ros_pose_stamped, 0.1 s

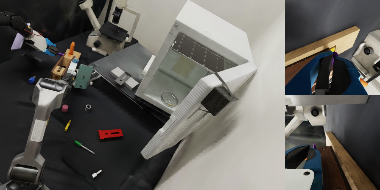R 598 90 83, 84 47 -27, -26 -9 -96, 0. L 562 208 83, 68 -15 -72, 69 46 56, 0. Camera -174 -509 867, 74 13 -66, 47 -80 37
right_pose: {position: {x: 0.5980, y: 0.0898, z: 0.0831}, orientation: {x: -0.678, y: 0.420, z: -0.296, w: 0.526}}
right_gripper: {position: 0.0000}
left_pose: {position: {x: 0.5624, y: 0.2080, z: 0.0832}, orientation: {x: 0.504, y: 0.778, z: 0.133, w: 0.351}}
left_gripper: {position: 0.0000}

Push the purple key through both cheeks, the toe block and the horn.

right_pose: {position: {x: 0.5895, y: 0.0681, z: 0.1023}, orientation: {x: -0.672, y: 0.418, z: -0.304, w: 0.530}}
left_pose: {position: {x: 0.5446, y: 0.2333, z: 0.0892}, orientation: {x: 0.501, y: 0.784, z: 0.137, w: 0.341}}
